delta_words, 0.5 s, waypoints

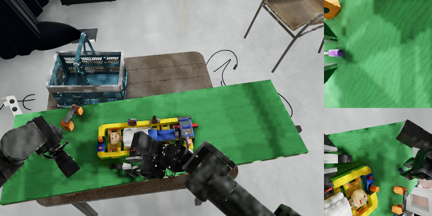R -98 749 281, -78 61 14, 18 -1 98, 27. L -374 762 371, -34 87 37, -73 1 -69, 33. Camera 937, 0 84 55, 100 0 0

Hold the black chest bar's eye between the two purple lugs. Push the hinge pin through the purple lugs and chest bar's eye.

R left 9 down 6 tipaway 0 close 27 L left 3 down 9 away 2 tipaway 0 close 33
